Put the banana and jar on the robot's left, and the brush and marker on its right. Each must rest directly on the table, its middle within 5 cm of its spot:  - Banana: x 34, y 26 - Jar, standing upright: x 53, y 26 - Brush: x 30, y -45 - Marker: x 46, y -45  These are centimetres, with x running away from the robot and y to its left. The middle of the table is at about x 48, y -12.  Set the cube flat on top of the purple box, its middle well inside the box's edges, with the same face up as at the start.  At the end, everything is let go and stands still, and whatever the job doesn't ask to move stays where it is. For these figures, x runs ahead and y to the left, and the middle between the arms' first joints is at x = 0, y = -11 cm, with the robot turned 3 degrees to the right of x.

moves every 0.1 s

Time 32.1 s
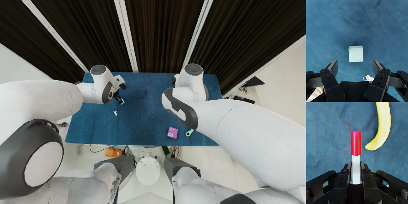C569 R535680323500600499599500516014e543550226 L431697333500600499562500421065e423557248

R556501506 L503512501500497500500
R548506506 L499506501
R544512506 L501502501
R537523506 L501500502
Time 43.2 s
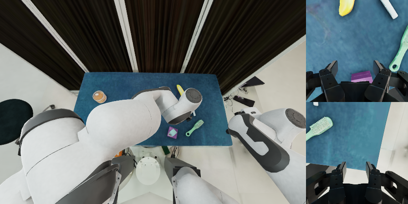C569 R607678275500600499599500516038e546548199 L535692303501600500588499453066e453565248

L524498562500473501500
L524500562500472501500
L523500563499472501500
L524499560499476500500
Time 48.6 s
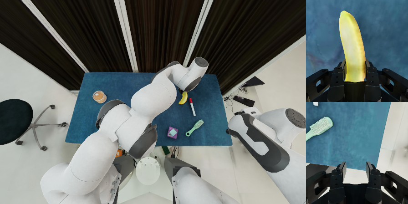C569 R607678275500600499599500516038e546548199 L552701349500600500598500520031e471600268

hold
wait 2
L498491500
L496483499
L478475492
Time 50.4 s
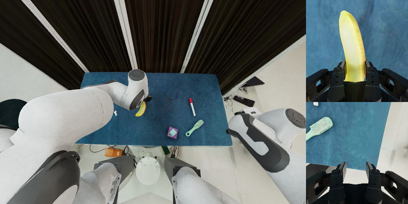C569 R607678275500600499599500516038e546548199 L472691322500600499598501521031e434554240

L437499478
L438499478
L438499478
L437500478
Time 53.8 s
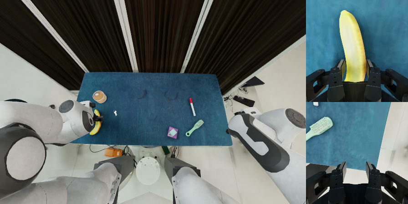C569 R607678275500600499599500516038e546548199 L394711295500600500598500520044e416553240

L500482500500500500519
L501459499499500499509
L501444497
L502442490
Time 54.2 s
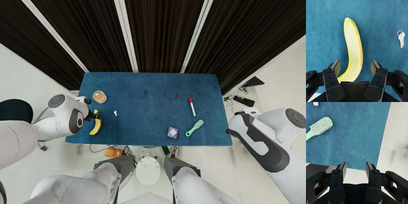C569 R607678275500600499599500516038e546548199 L394694296501600500598499520058e412549220

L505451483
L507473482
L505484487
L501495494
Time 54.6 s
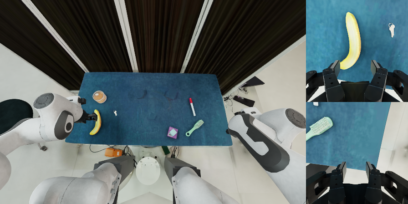C569 R607678275500600499599500516038e546548199 L396683290501600499598499520058e411549199

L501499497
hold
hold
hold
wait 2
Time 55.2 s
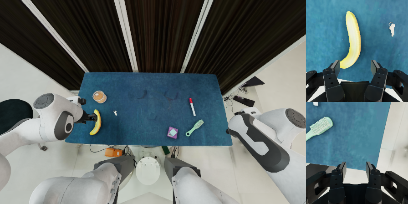C569 R607678275500600499599500516038e546548199 L396683290501600499598500520058e411549198

hold
hold
hold
hold
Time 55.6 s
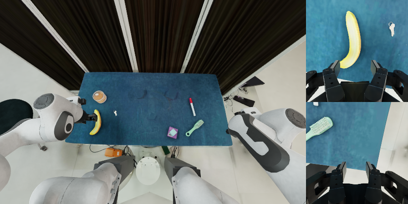C569 R607678275500600499599500516038e546548199 L396683290500600499598500520058e411550198

hold
hold
hold
hold
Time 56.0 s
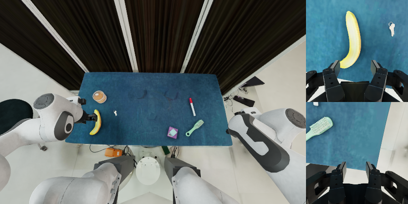C569 R607678275500600499599500516038e546548199 L396683290500600499598500520058e411550198

done
